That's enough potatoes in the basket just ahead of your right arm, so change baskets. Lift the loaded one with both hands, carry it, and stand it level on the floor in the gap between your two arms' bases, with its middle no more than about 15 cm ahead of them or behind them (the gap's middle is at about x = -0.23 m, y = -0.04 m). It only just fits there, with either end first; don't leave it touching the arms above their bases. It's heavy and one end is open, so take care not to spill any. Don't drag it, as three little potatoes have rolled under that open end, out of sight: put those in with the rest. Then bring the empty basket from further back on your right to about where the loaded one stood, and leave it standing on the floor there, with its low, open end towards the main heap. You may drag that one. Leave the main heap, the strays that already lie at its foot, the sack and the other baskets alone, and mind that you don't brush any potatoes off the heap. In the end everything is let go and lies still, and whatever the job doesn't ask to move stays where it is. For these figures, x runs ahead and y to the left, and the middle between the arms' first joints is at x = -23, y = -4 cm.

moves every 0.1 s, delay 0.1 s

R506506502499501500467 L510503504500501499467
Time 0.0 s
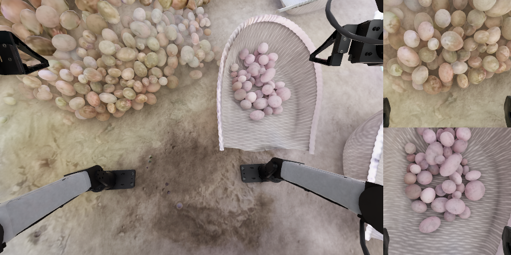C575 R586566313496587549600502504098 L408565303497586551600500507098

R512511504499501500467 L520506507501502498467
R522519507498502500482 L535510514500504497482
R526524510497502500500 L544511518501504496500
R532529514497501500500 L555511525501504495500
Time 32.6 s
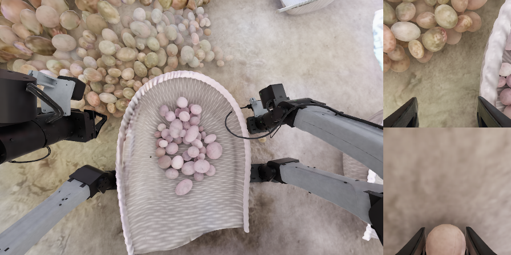C575 R570644288499600506598500519032 L435590282505585552599501488050

R500499500500500500490
R500499499500500500490
R500499500500500500495
R500499499500500500495
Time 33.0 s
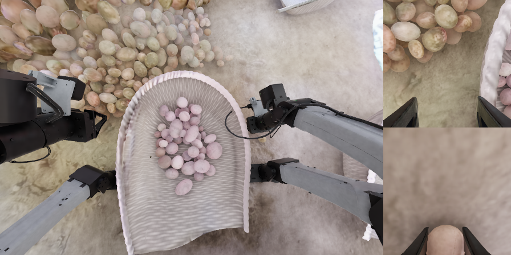C575 R570644289499600507598500519028 L435590282505585552599501488050

R500500499499500500495
R500500499499500500505
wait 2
R501489498
R501479498
R500459500502499500500
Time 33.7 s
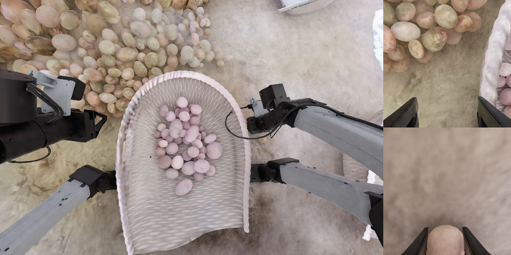C575 R570643288499600506598500519028 L435590282505585552599501488050

R499443503505498500500
R494433502507494500500
R490430498507492500500
R479437493505489500500
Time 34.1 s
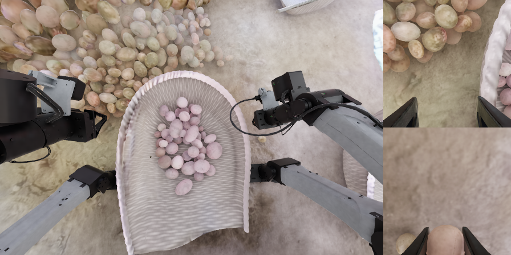C575 R568625291497599515598500521028 L435590282505585552599501488050

R472444490504488500500
R462457488503487499500
R457466488503488499500
R454480489503489499500
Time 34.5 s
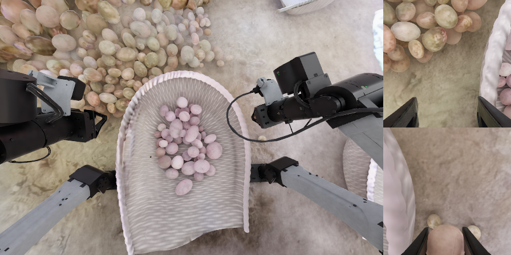C575 R557608289492597521592499539028 L435590282505585552599501488050

R453491491502490498500
R452508493502491496500
R450518495503491495500
R455529502503496496500
